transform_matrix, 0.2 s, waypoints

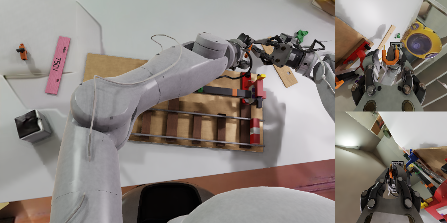R 551 -188 125, 44 87 -22, -71 19 -68, 10. L 527 -166 131, 38 -71 -59, 72 -17 68, 55. Camera 155 195 868, 23 -14 -96, -3 -99 14
right matrix: 0.551 -0.711 0.438 0.551 -0.454 0.185 0.871 -0.188 -0.700 -0.679 -0.221 0.125; gripper: 0.010
left matrix: 0.582 0.718 0.382 0.527 0.679 -0.170 -0.714 -0.166 -0.447 0.675 -0.586 0.131; gripper: 0.055

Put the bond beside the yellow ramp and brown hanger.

right matrix: 0.551 -0.711 0.437 0.551 -0.453 0.184 0.872 -0.188 -0.700 -0.679 -0.221 0.125; gripper: 0.000
left matrix: 0.583 0.717 0.382 0.527 0.679 -0.172 -0.713 -0.167 -0.446 0.675 -0.587 0.130; gripper: 0.051
